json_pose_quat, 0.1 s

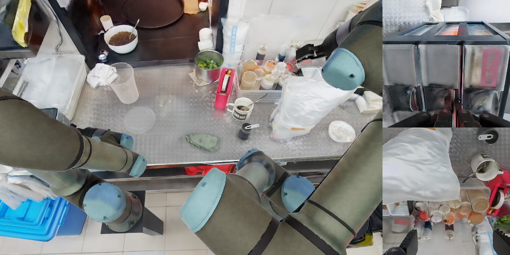R 372 -368 420, 50 0 -87, 1 100 0, 88. L 329 577 99, 31 94 -14, 4 13 99, 6. Camera -140 19 920, 49 1 -87, -3 -100 -2
{"right": {"position": [0.372, -0.368, 0.420], "rotation": [0.257, 0.003, 0.966, 0.001], "gripper": 0.088}, "left": {"position": [0.329, 0.577, 0.099], "rotation": [0.104, 0.118, 0.745, 0.648], "gripper": 0.006}}

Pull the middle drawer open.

{"left": {"position": [0.330, 0.576, 0.099], "rotation": [0.104, 0.119, 0.746, 0.648], "gripper": 0.000}}
